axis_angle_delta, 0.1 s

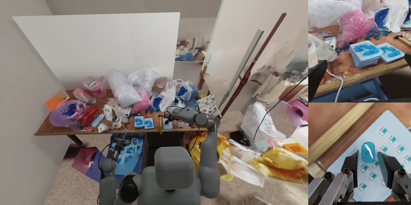R 625 -52 25, 24 24 -94, 71 -70 0, 30. L 417 324 181, 93 -27 -25, -28 -96 0, 100. Camera -119 67 1186, 67 1 -74, -1 -100 -2

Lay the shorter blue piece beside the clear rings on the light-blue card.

right position: -0.2 -0.2 0.6; rotation: -0.25 0.93 -0.27 0.1; gripper: 3.0
